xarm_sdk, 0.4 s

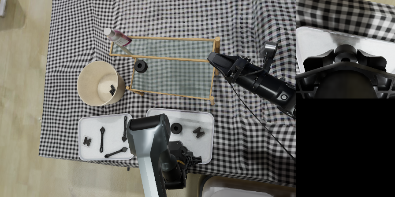R 483 223 367, 51 86 -1, 0 1 100, 9. L 170 329 41, 24 5 -97, -18 98 0, 51. Camera 296 211 931, 11 31 -95, 8 -95 -30
right.set_servo_cartesian([483.1, 222.7, 366.6, 90.4, 0.3, 149.3])
right.set_gripper_position(89)
left.set_servo_cartesian([169.7, 328.6, 41.4, 179.9, 14.3, -169.7])
left.set_gripper_position(505)

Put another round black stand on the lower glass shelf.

right.set_servo_cartesian([481.5, 224.2, 365.6, 90.5, 0.3, 149.4])
right.set_gripper_position(0)
left.set_servo_cartesian([235.6, 350.9, 111.4, 180.0, 16.6, -168.3])
left.set_gripper_position(377)
